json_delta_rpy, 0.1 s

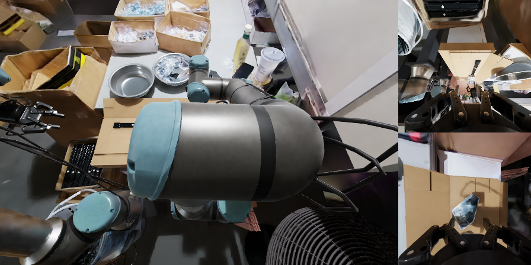R 406 -124 46, -22 0 -98, -98 3 22, 79. L 352 469 160, -3 -89 -45, 100 -4 0, 50. Camera -8 -88 754, 43 -5 -90, -5 -100 3

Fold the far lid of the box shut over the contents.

{"right": {"position": {"x": 0.1, "y": 0.0, "z": 1.6}, "grip": 0.91}}
